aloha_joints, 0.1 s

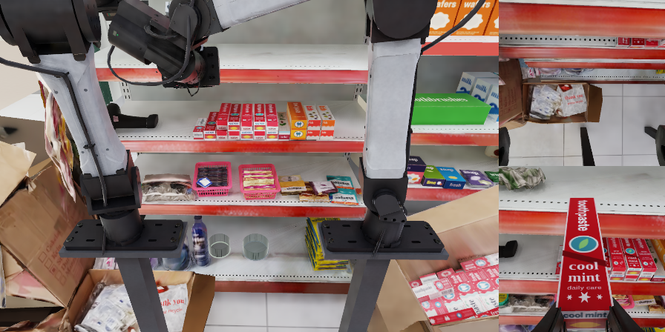R joints 80 98 81 -44 68 57, 220 110 251, 94 1 -33, 3 -100 4, 30. L joints 14 78 99 -85 7 11, 275 277 305, 44 -2 -90, 2 -100 3, 98. Camera -411 -5 414, 85 2 -52, 2 -100 -1
[0.237, 1.365, 1.721, -1.482, 0.121, 0.184, 1.00, 1.393, 1.704, 1.409, -0.768, 1.185, 0.990, 0.30]

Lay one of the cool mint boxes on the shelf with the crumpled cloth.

[0.237, 1.365, 1.721, -1.482, 0.121, 0.184, 1.00, 1.395, 1.669, 1.419, -0.782, 1.239, 0.992, 0.23]
